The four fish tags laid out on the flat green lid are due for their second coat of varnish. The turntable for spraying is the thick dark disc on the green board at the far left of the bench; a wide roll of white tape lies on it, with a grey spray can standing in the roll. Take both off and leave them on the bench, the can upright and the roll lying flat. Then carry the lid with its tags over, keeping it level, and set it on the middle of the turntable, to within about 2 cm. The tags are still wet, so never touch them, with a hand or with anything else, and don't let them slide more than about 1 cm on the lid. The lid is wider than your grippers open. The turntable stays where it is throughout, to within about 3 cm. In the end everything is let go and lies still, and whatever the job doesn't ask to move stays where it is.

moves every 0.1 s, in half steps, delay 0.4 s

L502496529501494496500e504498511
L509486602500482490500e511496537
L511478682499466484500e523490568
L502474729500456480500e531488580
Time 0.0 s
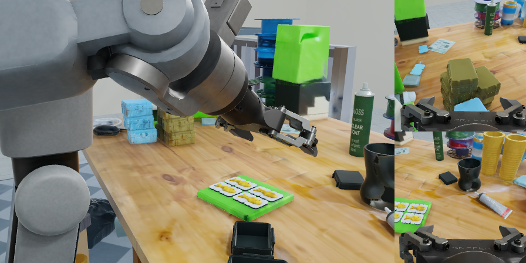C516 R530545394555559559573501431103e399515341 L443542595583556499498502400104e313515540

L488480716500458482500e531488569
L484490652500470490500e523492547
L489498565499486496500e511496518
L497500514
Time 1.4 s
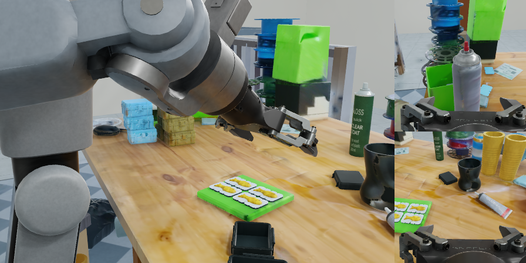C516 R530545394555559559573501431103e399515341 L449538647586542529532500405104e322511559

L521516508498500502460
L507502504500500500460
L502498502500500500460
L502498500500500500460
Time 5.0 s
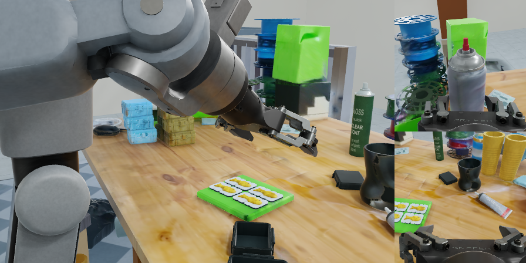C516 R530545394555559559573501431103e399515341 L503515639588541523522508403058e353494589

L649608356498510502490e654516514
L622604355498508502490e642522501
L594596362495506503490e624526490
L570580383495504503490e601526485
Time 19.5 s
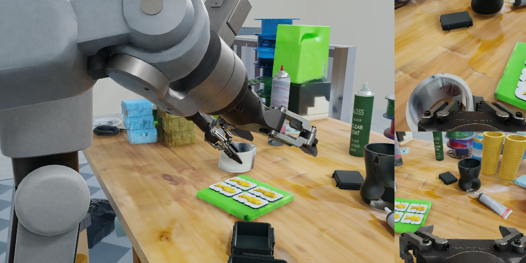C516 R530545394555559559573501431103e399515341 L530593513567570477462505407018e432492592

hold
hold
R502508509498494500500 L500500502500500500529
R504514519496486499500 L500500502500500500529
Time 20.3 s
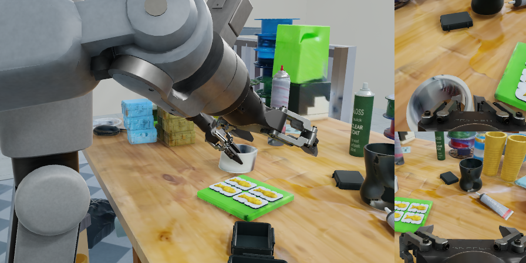C516 R530546396553559561576499435103e402512339 L530593513567570477463505407039e432493592

R504520521496484501500
R504518513496490501500e527474487
R503516515496488501494e529472487 L498492502
R505518517496486501494 L496482501
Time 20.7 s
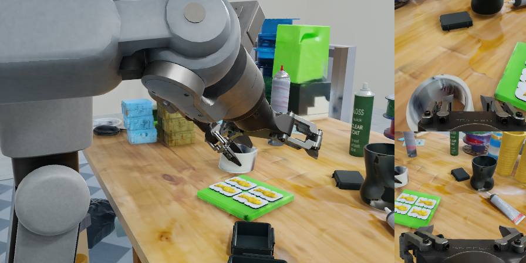C516 R532549401545561565583497444103e408506335 L530593513567570477463505407045e432492592

R506518522496484501500 L494478501
R504520519496486501500 L494476499
R503516515496490501500 L496480499
R501516515496488501500 L494480499
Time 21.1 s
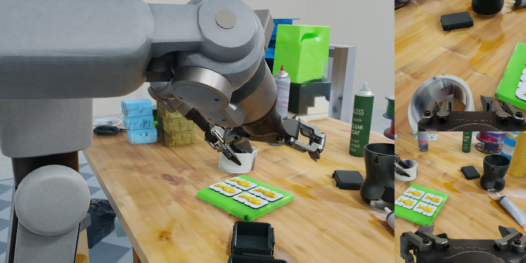C516 R532552404540563566587496451100e414502333 L530592513567570477463505407045e432492592

R504518519496484501500 L492478498
R506520520496484501500 L492476498500502500500
R504520519496486501500 L494476497
R503518515496490501500 L496482499
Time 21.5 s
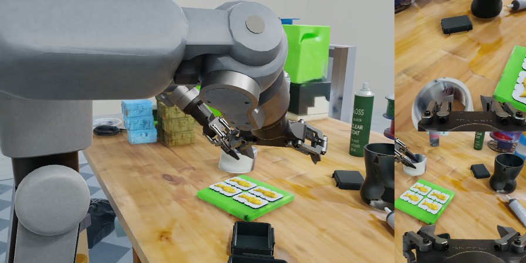C516 R533555408533565568592495460098e422501331 L529588514567570477462505407045e429490593

R503518515496488501495 L491486492500504500505
R505518517496486499495 L488490489500506502505
R504520519496484499500 L488490487500508502500
R502520519494484501500 L488492489502508502500
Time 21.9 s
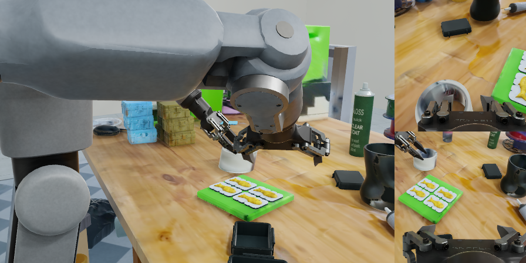C516 R534558413526567569595494470098e430499330 L527584514567571476462506408045e427487594

R503516515496488501500 L489494492
R505516515496488501500 L490496490500504502505
R505520517496486501500 L490500488502506502505
R504520521496484501500 L490500488502508502500
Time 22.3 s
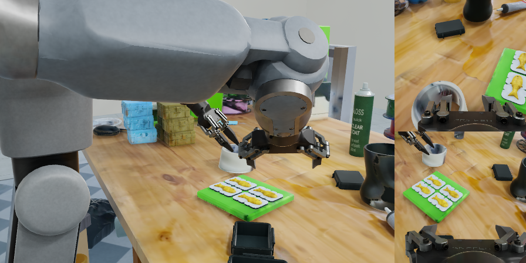C516 R535562417518570569598493482093e439497330 L525582512564572473457505410050e426486594

R505522517494486501500 L489502484502508502500
R504516513496490501500 L492500488500506502500
R503516515496488501500 L491500486500506502505
R505518517496486501500 L492502490502506502505
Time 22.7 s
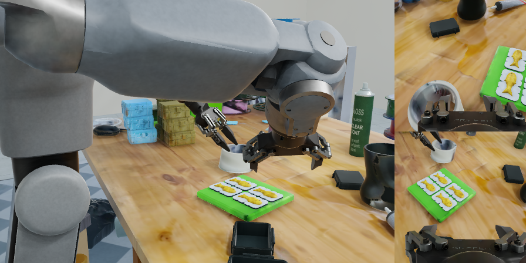C516 R536565421512571569599493491093e447495331 L523582510563573472454505411054e425485594

R504520521496484501500 L489502486502508502500
R505522517494484501500 L489500486502508502500
R504516513496488501500 L492500488502506502500
R505516515496490501494 L493502486502506502500
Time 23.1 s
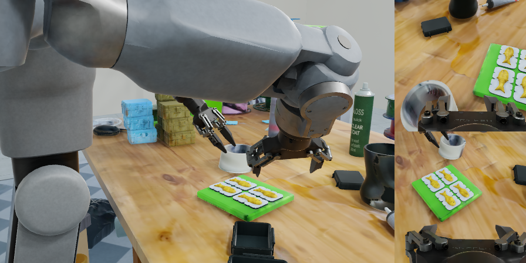C516 R537568425505573568600493501093e455494332 L521582508560574469450504413057e426484594

R505520517496488501494 L491502486500508502500
R504520521496484499500 L491502486500508502500
R505522517494484501500 L490502490502508502500
R504516513496488501500 L494500491502506500500
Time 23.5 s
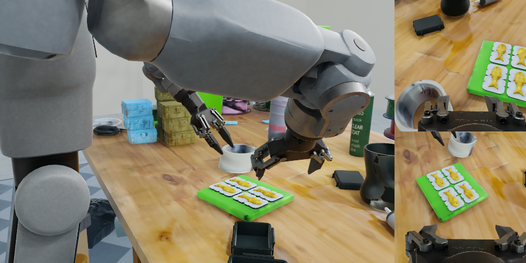C516 R538571429498575566599493511092e464492335 L519582506557575467446504416059e426483594

R506516513496488501500 L494502491502506502509
R504520513494486501500 L491504486502506502509
R504520519494484501500 L494502487502506502506
R504520519496486501500 L492504488502508502500
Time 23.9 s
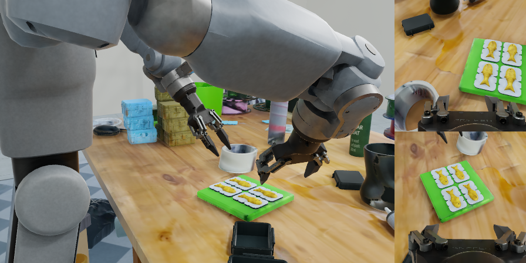C516 R539574434491577563597493523088e474490339 L517582503554576464441504419059e427482593

R506518513496490499500 L496502491502506500500
R506518513496488501495 L495504493502506502505e514484493
R505518517496486501495 L494504489502508502505e516482489
R506518520496486501500 L496504489502506502500
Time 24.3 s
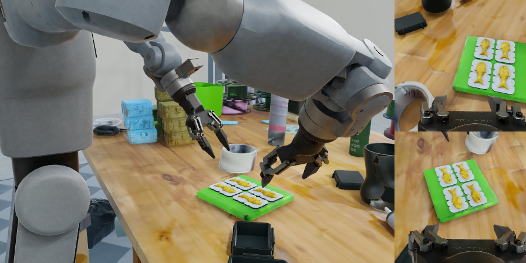C516 R540578438484579559594494533088e482489344 L515583500550578462437503422067e429481593

R505520515494486501500 L496506489502506502500
R506518513494488499500 L496506491
R504516513496490499500 L497506493500504500500
R502516511498490502500 L496506491500506502500
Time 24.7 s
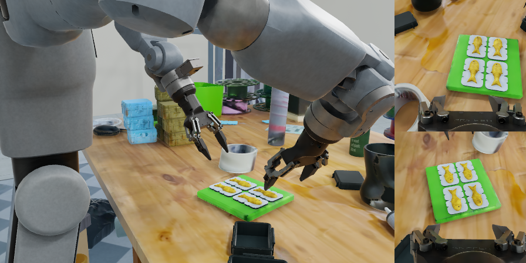C516 R541580442479581555591495541084e489488348 L513584498548579461434503425072e430479591

R502514511496490501500 L496508491e516486489
R504512509496490501500 L499506494502504502500e516486489
R504512509498492500500 L499504496
R505512507498494500500 L501502496502504500500
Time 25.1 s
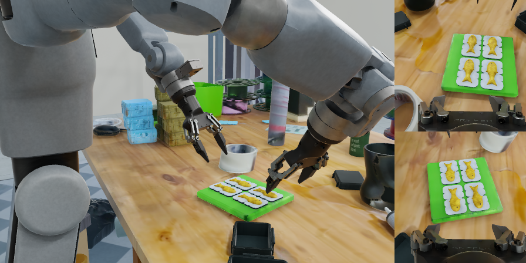C516 R541584445474582551587496550083e496488354 L512585496545579459431501428072e432478590

R503510507498494500500 L499502494
R503508507498494502500 L501502494
R501508504498494502500 L501502496500502500500
R501508504 L499504494500504500508
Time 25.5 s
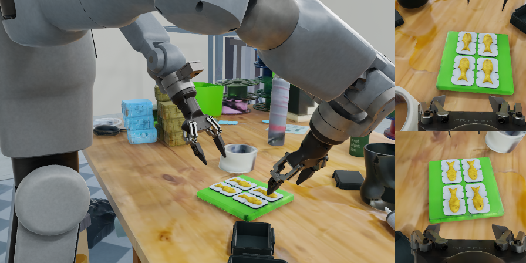C516 R542585447471583548584497555083e500488358 L511586495543580458429501429072e434477589

R501508504498496500500 L499506494500504500508e514490491
R503508505496494499500 L497508493500504502506e514488489
R501508506498494500500 L501506496
R501508506498494502500 L503504496502502500500
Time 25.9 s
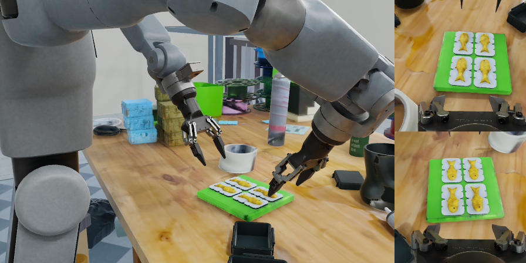C516 R542587449469583546581498558083e502488361 L511586494542581458428501431073e435477589

R501510504 L499504494502504502500
R503508507498494500500 L497506493
R503508505 L501506494500504500500
R503508507498494500500 L499506494
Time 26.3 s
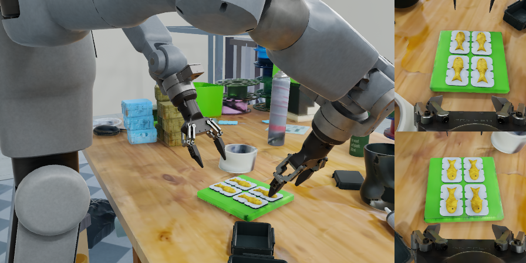C516 R543588450467584543579499562083e505488364 L510587493540581457426501433080e437475587

R502506502 L500506498
hold
hold
hold
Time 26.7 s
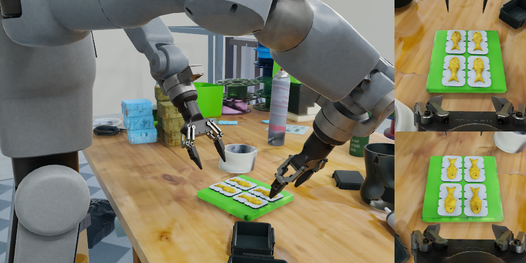C516 R543589452466585541576499564083e506488367 L509588491538581456424500435080e438475587

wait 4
R498504500 L500504498
R498508500 L501506496
R498508502 L503508496
R498508502 L502510498
R498508502 L504510499
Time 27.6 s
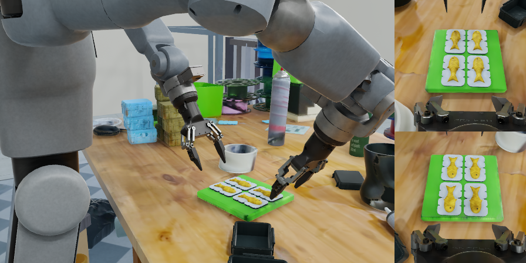C516 R543590452466585540576500565083e507489368 L509589491538581456424500435080e439476586

R496510501 L502510498
R495510503 L502508498502500500500
R495510503 L503508496
R495508503 L503508496
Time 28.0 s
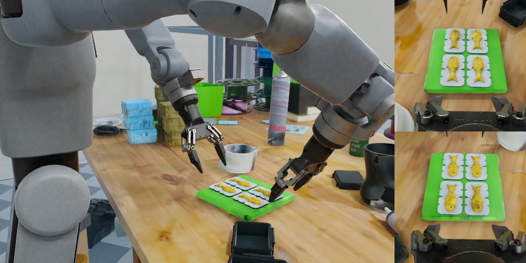C516 R543592452466585540576500565083e507489368 L510591490538581456424500435080e440477586

R495508503 L502508498
R497510504 L505508497
R495510503 L505508497
R498510502 L503508496
